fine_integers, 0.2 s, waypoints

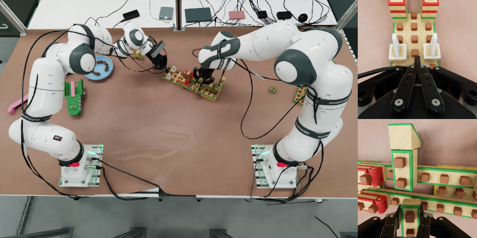R 436 -123 73, -11 32 -94, -47 -85 -23, 32. L 562 77 41, -37 -59 -72, -86 50 3, 0. Camera -268 -27 1087, 42 2 -91, 0 -100 -2
43629,-12290,7259,-27623,6661,2711,3171,56239,7711,4073,12173,-20893,4570,0

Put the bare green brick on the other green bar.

43861,-12218,7019,-27614,6665,2698,45,56400,8271,2112,12111,-21335,4472,3
